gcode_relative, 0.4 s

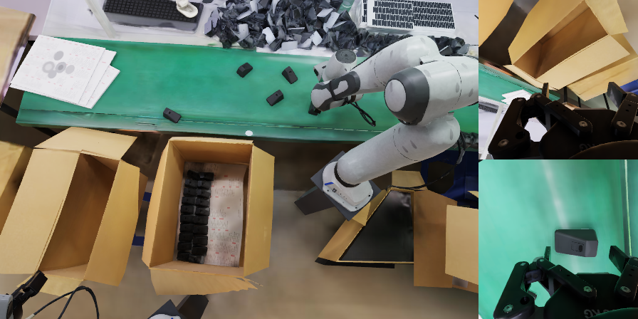R 307 -626 50, -1 1 -100, -53 85 1, 88. L 353 525 406, 50 -2 -87, 2 100 -1, 88. Camera 91 12 1198, 20 -17 -97, -64 -77 0

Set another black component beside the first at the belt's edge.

T1 G91 G1 X0.2 Y-0.4 Z-34.1 A-0.1 B-0.2 C-0.5 S87.6
